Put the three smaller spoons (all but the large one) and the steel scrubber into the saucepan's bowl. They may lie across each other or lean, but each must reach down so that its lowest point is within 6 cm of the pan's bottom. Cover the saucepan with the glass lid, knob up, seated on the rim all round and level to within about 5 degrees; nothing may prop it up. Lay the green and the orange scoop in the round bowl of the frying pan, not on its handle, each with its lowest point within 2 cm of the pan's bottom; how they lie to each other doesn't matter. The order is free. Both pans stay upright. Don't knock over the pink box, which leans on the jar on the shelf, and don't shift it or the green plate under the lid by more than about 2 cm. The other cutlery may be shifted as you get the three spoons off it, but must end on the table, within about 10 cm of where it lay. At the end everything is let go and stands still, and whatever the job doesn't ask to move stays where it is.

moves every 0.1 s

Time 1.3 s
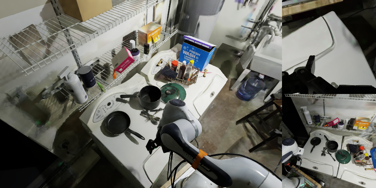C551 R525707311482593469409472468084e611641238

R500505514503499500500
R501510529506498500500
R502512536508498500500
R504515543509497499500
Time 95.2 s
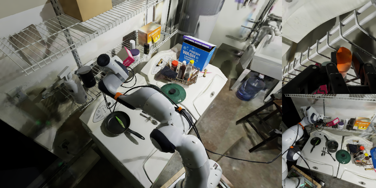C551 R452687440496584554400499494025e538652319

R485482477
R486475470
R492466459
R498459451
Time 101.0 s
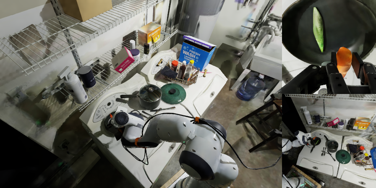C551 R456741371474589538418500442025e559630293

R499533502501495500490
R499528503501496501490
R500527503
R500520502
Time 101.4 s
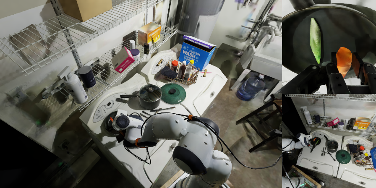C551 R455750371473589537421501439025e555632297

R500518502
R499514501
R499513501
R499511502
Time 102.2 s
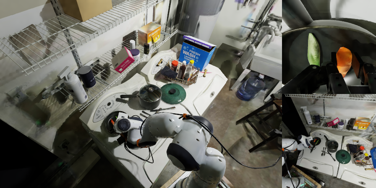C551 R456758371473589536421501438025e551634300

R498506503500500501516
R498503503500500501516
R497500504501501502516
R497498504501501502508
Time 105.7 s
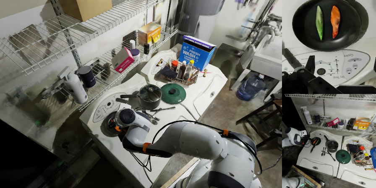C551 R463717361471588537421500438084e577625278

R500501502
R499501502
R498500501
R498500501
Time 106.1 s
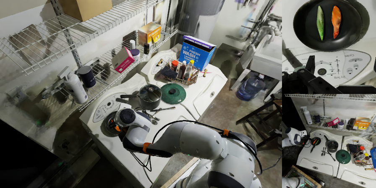C551 R463717361472588537421500439084e577625278

R498500501
R498500501
R498500501
R498500501
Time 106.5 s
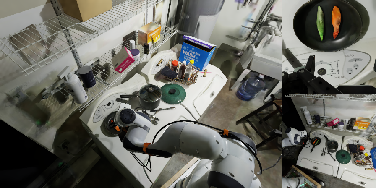C551 R463717361471588537421500439084e577625278

R498500501
R498500501
R498500501
R498500501
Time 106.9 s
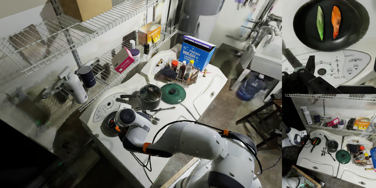C551 R463717361471588537421500439084e577625278

R498500501
R498500501
R498500501
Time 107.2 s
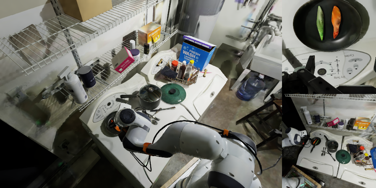C551 R463717361471588537421500439084e577625278

R498500501
R498500501
done
